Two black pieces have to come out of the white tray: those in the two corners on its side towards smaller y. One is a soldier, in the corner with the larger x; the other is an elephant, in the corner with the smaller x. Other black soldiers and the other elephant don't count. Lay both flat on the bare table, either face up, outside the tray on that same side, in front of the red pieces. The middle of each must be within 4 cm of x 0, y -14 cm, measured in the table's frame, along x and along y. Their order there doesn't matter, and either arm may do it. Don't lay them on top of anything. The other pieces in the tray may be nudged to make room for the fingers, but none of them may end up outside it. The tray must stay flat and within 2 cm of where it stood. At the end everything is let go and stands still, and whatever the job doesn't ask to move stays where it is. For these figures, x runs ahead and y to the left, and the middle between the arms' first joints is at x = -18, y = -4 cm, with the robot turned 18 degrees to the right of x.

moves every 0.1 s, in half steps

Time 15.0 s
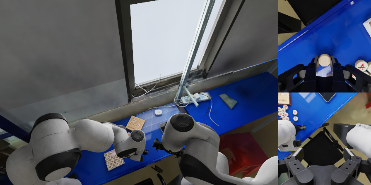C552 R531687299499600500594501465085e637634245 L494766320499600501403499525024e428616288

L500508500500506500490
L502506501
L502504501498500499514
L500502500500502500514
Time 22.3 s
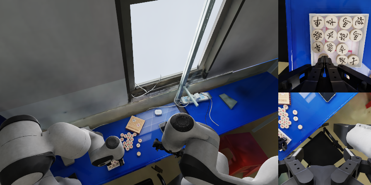C552 R531687299499600500594501465085e637634245 L462764311501600501459500591001e411607281

L495506508
L497506505
L497498505
L495492504
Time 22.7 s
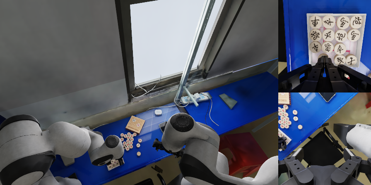C552 R531687299499600500594501465085e637634245 L462764312500600500459500591001e411607282

L499492497500500500532
L508494491500500500532
L505500492500500500528
L502500497500500500519
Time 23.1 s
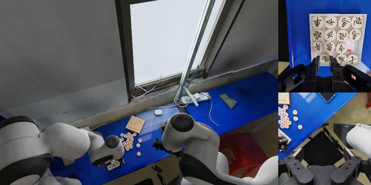C552 R531687299499600500594501465085e637634245 L462763311501600500460500592027e410607280

L500500500500498500511
hold
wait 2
L500504500
L502508501
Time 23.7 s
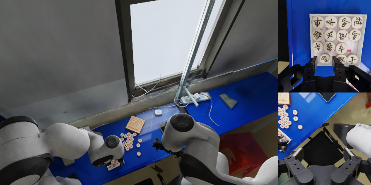C552 R531687299499600500594501465085e637634245 L462763311501600500459500591033e411607280

L502512501
L502512501
L502510501
L502508501
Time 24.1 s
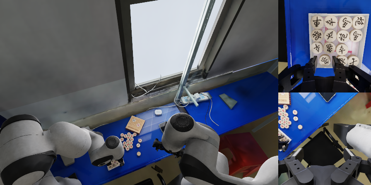C552 R531687299499600500594501465085e637634245 L462765311501600500459500591033e412607282

L503506499500500500467
L502504501500500500467
L502502501500500500471
L502502501500500500476
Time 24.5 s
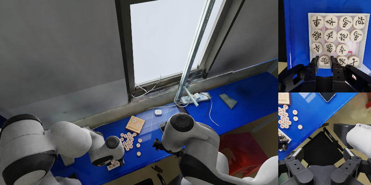C552 R531687299499600500594501465085e637634245 L462765311501600500459500591024e412607282

L500494500500500500476
L498486499500500500476
L498466499
L497450498
L497466498
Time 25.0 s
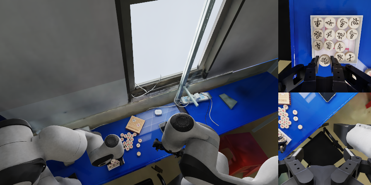C552 R531687299499600500594501465085e637634245 L463760311501600501459500591024e408605277

L497490498
L498508499
hold
hold
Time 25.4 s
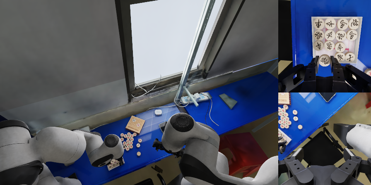C552 R531687299499600500594501465085e637634245 L462759311501600500459500591024e407605276

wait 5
L522498507
L545498512
L566502516
L570504516
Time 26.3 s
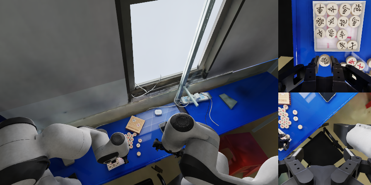C552 R531687299499600500594501465085e637634245 L472758314501600501459500591024e410606279

L555504514
L546506513
L538510510
L538512510
